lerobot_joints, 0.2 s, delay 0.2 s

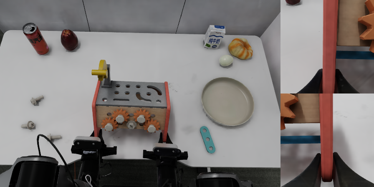R joints 94 116 -28 96 -67 -8, 191 -103 69, 92 -1 -39, -1 -100 0, 11. L joints -89 112 -21 -91 -66 4, 196 128 69, 89 0 -45, 1 -100 1, 11. Camera -2 -5 851, 41 -1 -91, 3 -100 3
{"right_j1.pos": 93.9, "right_j2.pos": 116.3, "right_j3.pos": -27.7, "right_j4.pos": 96.0, "right_j5.pos": -67.2, "right_j6.pos": -8.3, "right_grip.pos": 11, "left_j1.pos": -89.4, "left_j2.pos": 111.8, "left_j3.pos": -21.1, "left_j4.pos": -91.1, "left_j5.pos": -66.1, "left_j6.pos": 3.7, "left_grip.pos": 11}

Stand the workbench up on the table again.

{"right_j1.pos": 85.3, "right_j2.pos": 123.1, "right_j3.pos": -29.0, "right_j4.pos": 84.9, "right_j5.pos": -64.6, "right_j6.pos": -1.9, "right_grip.pos": 7, "left_j1.pos": -80.4, "left_j2.pos": 119.7, "left_j3.pos": -21.8, "left_j4.pos": -78.5, "left_j5.pos": -64.0, "left_j6.pos": -3.1, "left_grip.pos": 7}
